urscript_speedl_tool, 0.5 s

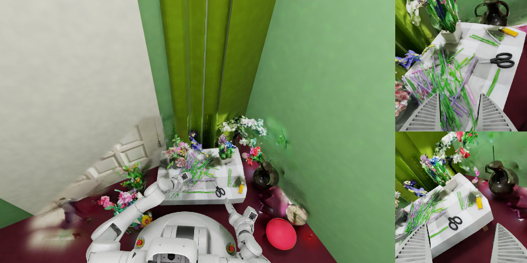R 216 1151 394, 2 65 76, 86 38 -35, 119. L -36 1232 576, 42 78 47, 50 23 -83, 73. Camera 1353, 1 79 62, 100 -1 0

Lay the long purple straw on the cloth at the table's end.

speedl(in_tool([0.000, 0.000, 0.000, 0.00, 0.00, 0.00]), a=5) # right
rq_move(3) # right
speedl(in_tool([0.054, 0.037, 0.112, -0.28, -0.17, 0.32]), a=5) # left
rq_move(124) # left
